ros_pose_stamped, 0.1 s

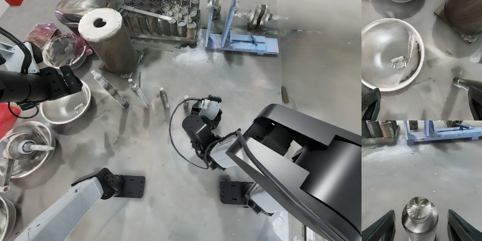R 313 -84 45, 94 -16 -31, -18 -98 -4, 59. L 271 358 200, 48 23 -85, 42 -91 -1, 97. Camera 77 -5 540, 31 4 -95, 5 -100 -2
right_pose: {position: {x: 0.3134, y: -0.0839, z: 0.0452}, orientation: {x: 0.806, y: -0.082, z: 0.585, w: 0.037}}
right_gripper: {position: 0.0585}
left_pose: {position: {x: 0.2706, y: 0.3578, z: 0.2004}, orientation: {x: -0.938, y: -0.208, z: -0.271, w: 0.065}}
left_gripper: {position: 0.0973}

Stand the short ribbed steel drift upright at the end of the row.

right_pose: {position: {x: 0.3052, y: -0.0913, z: 0.0329}, orientation: {x: 0.817, y: -0.069, z: 0.570, w: 0.048}}
right_gripper: {position: 0.0599}
left_pose: {position: {x: 0.2707, y: 0.3579, z: 0.2004}, orientation: {x: -0.938, y: -0.208, z: -0.271, w: 0.064}}
left_gripper: {position: 0.0977}
